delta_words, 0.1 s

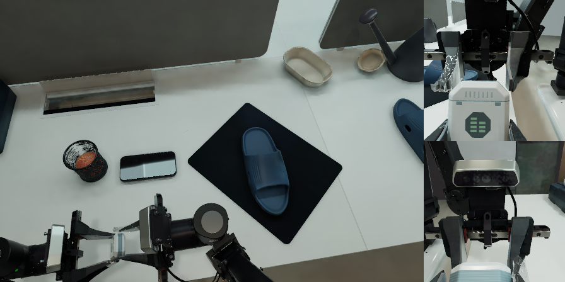R -174 560 83, -99 -1 -15, -15 2 99, 44. L -199 588 79, 99 0 15, 15 -1 -99, 44. Camera 759, 0 87 49, 100 0 0

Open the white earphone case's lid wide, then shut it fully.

R up 1 tipaway 2 tipright 10 close 6 L left 4 up 1 tipnear 1 tipleft 9 close 44
